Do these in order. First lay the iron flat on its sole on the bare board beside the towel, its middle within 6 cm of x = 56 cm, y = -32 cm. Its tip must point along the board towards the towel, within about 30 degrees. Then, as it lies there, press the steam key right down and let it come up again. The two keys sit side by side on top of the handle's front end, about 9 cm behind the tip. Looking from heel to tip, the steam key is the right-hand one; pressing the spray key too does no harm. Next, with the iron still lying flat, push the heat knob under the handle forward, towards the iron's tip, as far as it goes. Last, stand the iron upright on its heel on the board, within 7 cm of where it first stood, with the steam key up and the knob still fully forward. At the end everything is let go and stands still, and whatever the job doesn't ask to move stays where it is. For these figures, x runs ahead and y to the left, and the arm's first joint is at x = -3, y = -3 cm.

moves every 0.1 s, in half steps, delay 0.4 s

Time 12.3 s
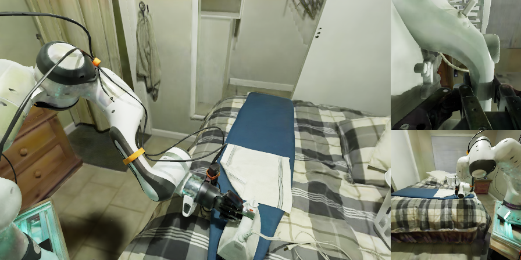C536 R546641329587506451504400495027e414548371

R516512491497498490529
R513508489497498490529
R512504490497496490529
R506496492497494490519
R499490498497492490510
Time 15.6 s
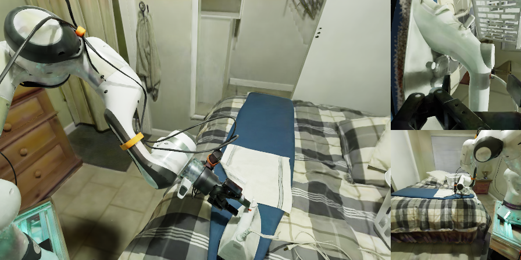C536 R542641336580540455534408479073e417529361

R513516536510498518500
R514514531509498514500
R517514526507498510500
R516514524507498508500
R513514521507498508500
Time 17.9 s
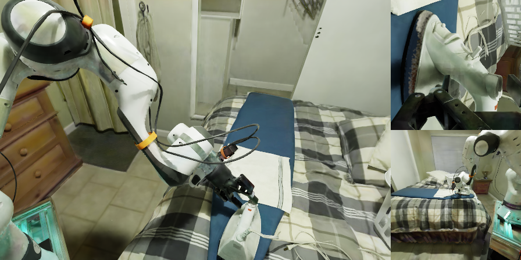C536 R548644343571558460549418470073e427524353

R504520501
R504520501
R504518501
R504516501
R504514501
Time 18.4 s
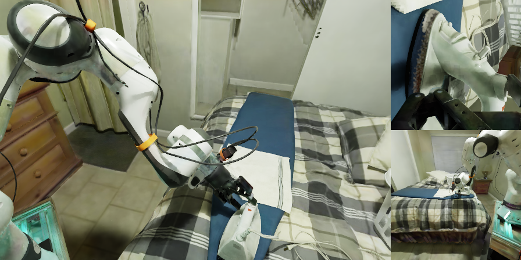C536 R547646343571558460550418470073e428525354

R504512501
R504510501
R504508501
R503506501
R502506499
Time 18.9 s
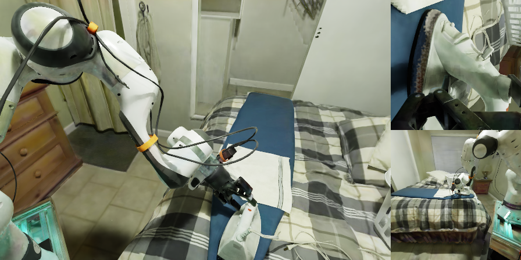C536 R547648343571557460549418470073e428527355

R502506499
R502506499
R502506499
R500506500
R500506500
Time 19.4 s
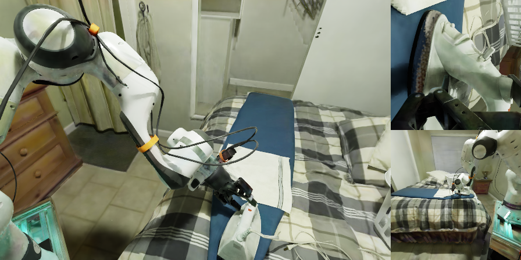C536 R548648343572557460548418470073e428527355

R500506500
R500506500
R500506500
R500490500
R500476500501496502500
R496466495
R493456490
R478454465
R460456441
R449466418
R445472406
R453476425
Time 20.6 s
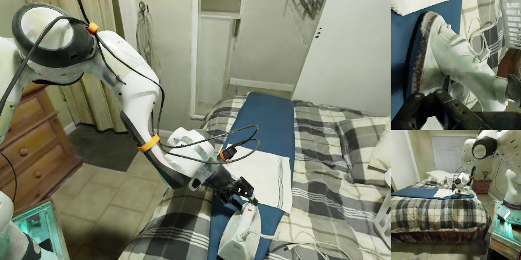C536 R549646343573557461549418471073e428526355

R460478435
R468480445
R475480462
R485486471
R493490479
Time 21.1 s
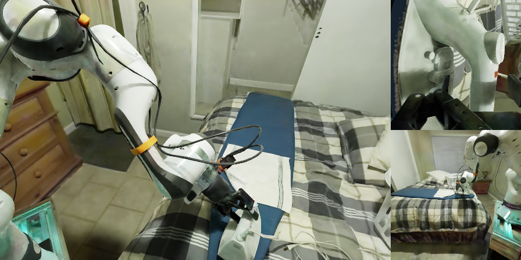C536 R545645329572557461550418472073e427523353

R501498485
R506504492
R508504499
R511504507
R511506509
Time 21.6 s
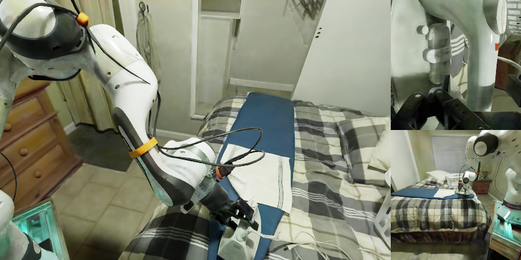C536 R543645322572557461550418472073e428523352

R512508511
R509504510
R507502510
R506502511
R505498509
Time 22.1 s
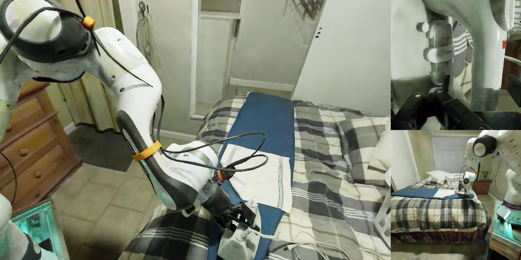C536 R544647321572558461550418471073e430524351

R504496507
R504494505
R502494506
R502494506
R502494506
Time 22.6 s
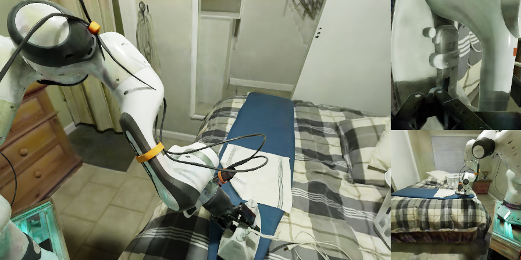C536 R545649321572558461550418471073e431526352

R502494506
R501494504
R501494502
R500494500
R499494498
R497494499
R497494499
R497494499
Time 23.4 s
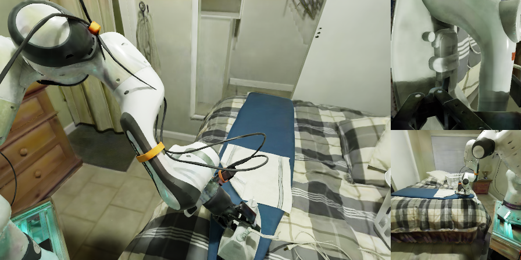C536 R545649322572558462550418471073e431526352

R497494499
R497494499
R497496499
R497496499
R497496499
hold
R497500499
R496500499
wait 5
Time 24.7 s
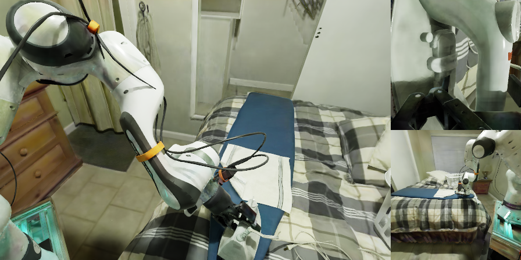C536 R545649322572558462550418470073e431525352

hold
R504506505
R508510512
R510510518
R514510523
R515510520
R517510522
R519512521
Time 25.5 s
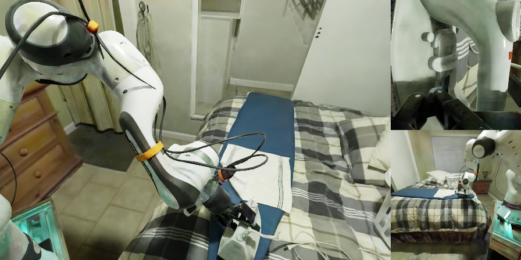C536 R545649323572558461549418470073e431525352

R519514519
R519510521
R520506523
R519506521
R516508518
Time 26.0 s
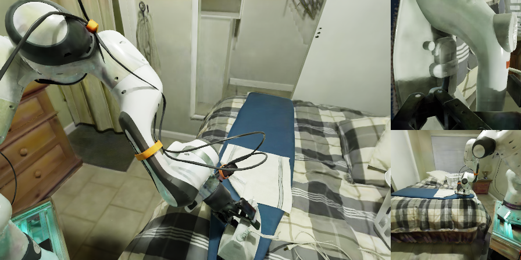C536 R546648325572558461549418469073e430525352

R516508516
R515510514
R515510514
R515510514
R512510513
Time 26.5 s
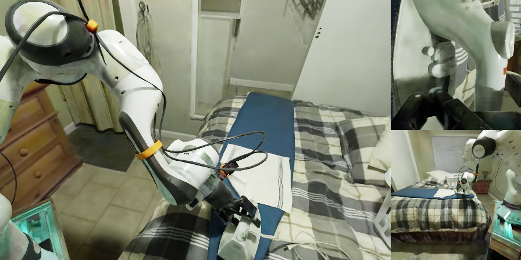C536 R546648326572558461549418470073e430525352

R511510507
R507510502
R505508503
R503504503
hold
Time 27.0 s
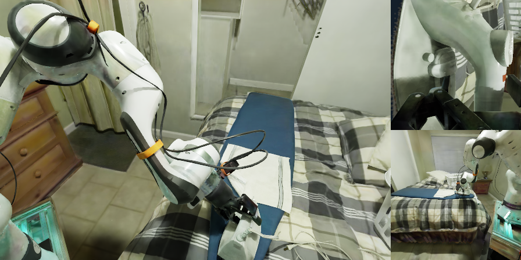C536 R547648328572557461549418470073e431526353

hold
R499498504
R499498504
R499498504
R499498504
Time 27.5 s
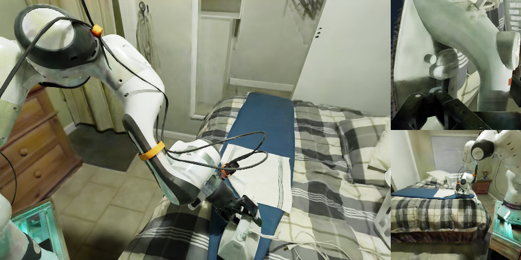C536 R548649327572557461549418472073e431528354

R499498504
R499498504
R499498504
R491484499493500485495
R484472490485500471495
R481464492478500457493
R477460495471500448500
R480466498468500445491
R487468500465500444494
R493476492469502449490
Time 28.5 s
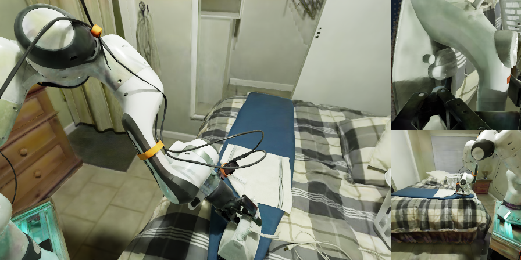C536 R548648328575553459545415472067e429528355

R498482486470502453494
R506482486473502456500
R510482484479502467500
R509482482484502476500
R506478479489502485500
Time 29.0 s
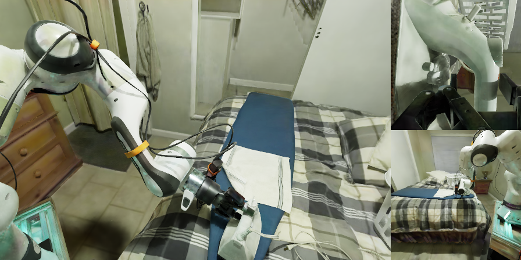C536 R545644332586523454519403486054e420536364

R503480478492502488500
R501480477493502490500
R501480477493502490500
R500484479493502492500
R499488484496500495500
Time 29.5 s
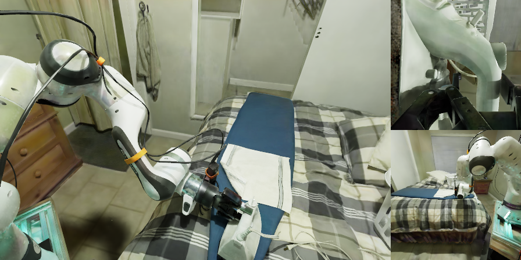C536 R546644333588509452506400493052e417546369

R497490490
R496490495
R496492499
R496496501
R497498503
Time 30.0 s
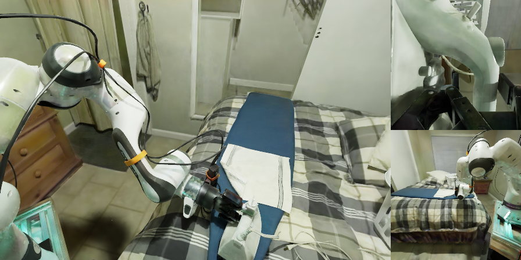C536 R547643331587504451502400496052e417548370

hold
hold
hold
hold
R500500500501500502460
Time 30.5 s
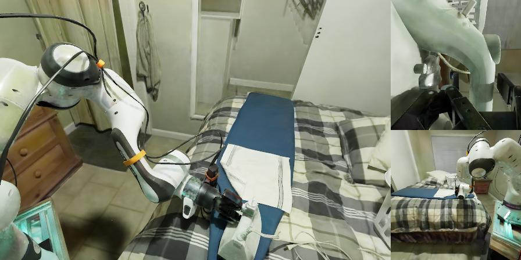C536 R546642330587503452501400496052e416548370

R500502500501500502460
R500502500501500502460
R500502500501500502462
R500502500501500502472
R500502500501500502474
R500502500501500502474
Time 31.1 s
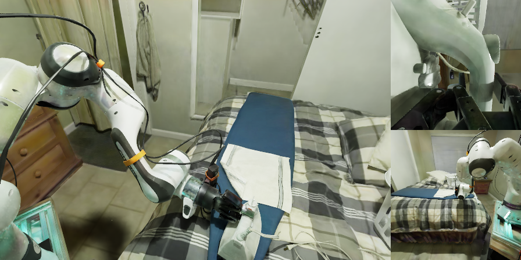C536 R546642330587503452501400497033e416548370

R500502500501500502474
hold
hold
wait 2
R500486500
R498470501
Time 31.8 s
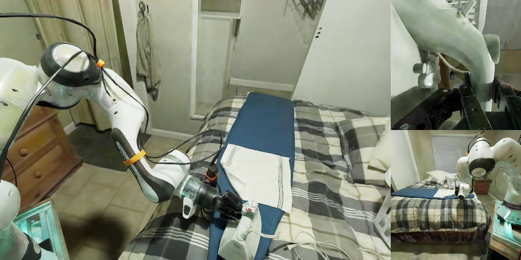C536 R546641330588503452502400497027e416548370

R497450499507500496490
R497432499515500489490
R496418495527502481490
R496406493535502472490
R498400492539502464490
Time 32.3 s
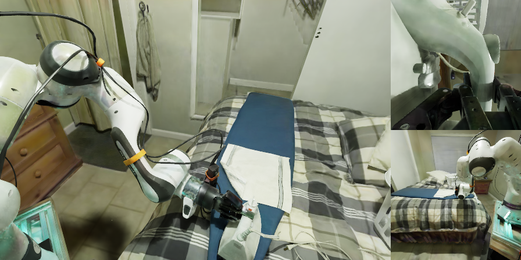C536 R546641330588504452502400496027e416547370

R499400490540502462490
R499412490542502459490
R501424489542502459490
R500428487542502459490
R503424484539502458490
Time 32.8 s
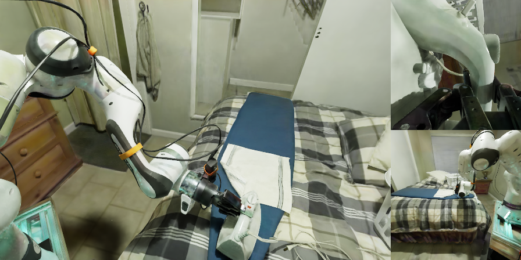C536 R544636329587508452496403476027e415539367

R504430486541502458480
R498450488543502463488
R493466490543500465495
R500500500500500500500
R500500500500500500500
